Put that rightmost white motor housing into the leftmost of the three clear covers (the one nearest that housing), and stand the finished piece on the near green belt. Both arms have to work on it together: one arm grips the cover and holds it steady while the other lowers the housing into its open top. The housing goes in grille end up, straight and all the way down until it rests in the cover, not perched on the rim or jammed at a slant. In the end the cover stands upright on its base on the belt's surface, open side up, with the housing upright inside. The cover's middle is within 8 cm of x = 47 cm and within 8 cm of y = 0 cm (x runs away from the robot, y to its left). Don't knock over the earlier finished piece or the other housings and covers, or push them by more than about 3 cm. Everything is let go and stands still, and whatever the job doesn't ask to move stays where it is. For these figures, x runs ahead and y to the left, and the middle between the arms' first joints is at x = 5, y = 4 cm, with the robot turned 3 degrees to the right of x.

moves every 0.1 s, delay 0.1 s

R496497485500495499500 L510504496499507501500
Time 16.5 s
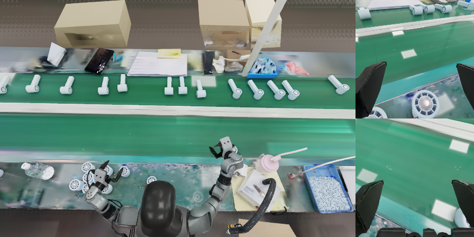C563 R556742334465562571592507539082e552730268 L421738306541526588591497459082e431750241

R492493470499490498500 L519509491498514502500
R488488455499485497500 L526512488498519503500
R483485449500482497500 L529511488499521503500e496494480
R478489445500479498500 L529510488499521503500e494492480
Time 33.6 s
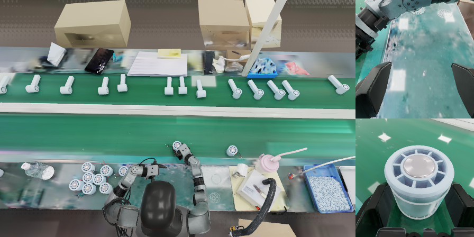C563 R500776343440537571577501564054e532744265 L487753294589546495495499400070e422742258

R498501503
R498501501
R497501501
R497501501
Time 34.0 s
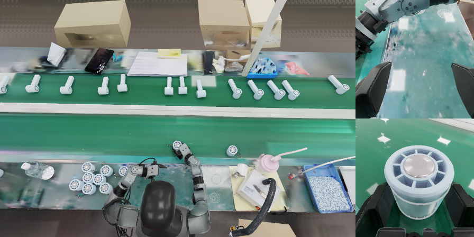C563 R500776344440536572577501564054e531744266 L487753294589546495495499400070e422742258

R498501501
R498501501
R498501500
R498501500
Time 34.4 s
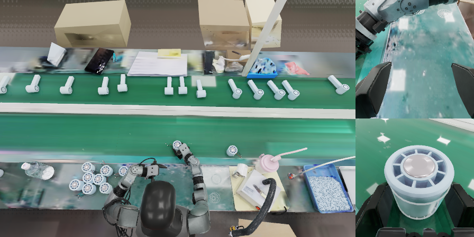C563 R499776344441536572577500564054e531744266 L487753294589546495495499400070e422742258

hold
hold
hold
R499500499499499500525
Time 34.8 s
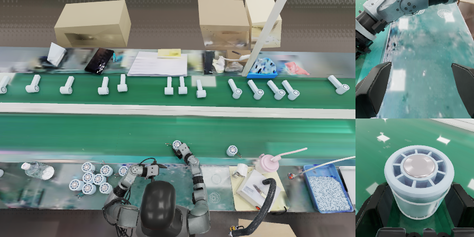C563 R499777344441537572577500564054e531744266 L487753294589546495495499400070e422742258

R499500499499499500525
R500499500500500500520
R500496501
R500497501
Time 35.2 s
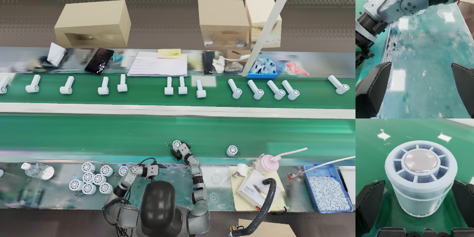C563 R499778344441538571577501564077e531744267 L487753294589546495495499400070e422742258

R500498501
hold
R509492492
R516483484
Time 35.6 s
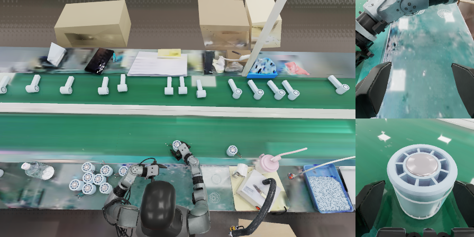C563 R499777344441538571577500564078e532744265 L487753294589546495495499400070e422742258

R522472476
R523465473
R521465473
R519468476
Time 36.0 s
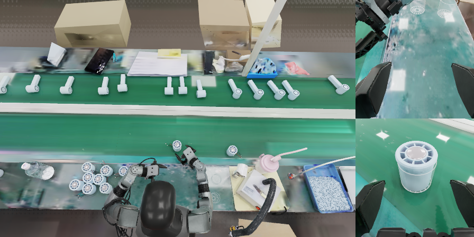C563 R507770335442539571577499563078e537746256 L487753294589546495495499400070e422742258

R511479486
R505490494
R502497499
R502500499
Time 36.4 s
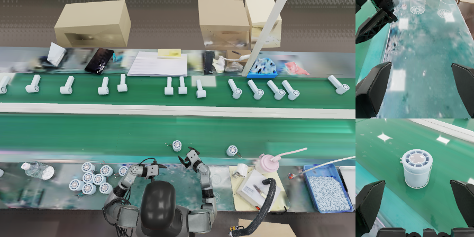C563 R510763330441537571577499564078e541746251 L487753294589546495495499400070e422742258

R502500499
R502500499
R502501499
hold
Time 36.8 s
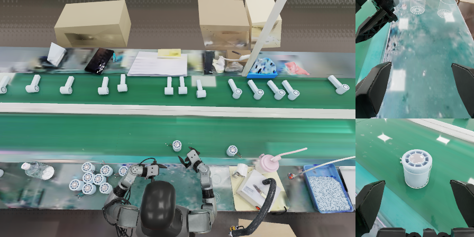C563 R511763330441537572577500564078e541746251 L487753294589546495495499400070e422742258

hold
hold
hold
hold
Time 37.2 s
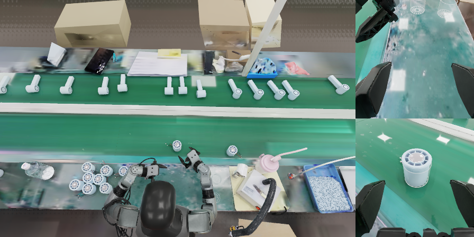C563 R511763330441537572577500564078e541746251 L487753294589546495495499400070e422742258

hold
hold
hold
hold
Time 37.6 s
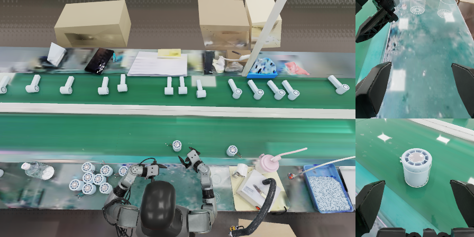C563 R511763330441537571577500564078e541746251 L487753294589546495495499400070e422742258

hold
hold
hold
hold
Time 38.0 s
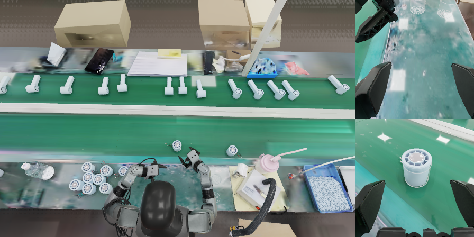C563 R511763330441537572577500564078e541746251 L487753294589546495495499400070e422742258

done
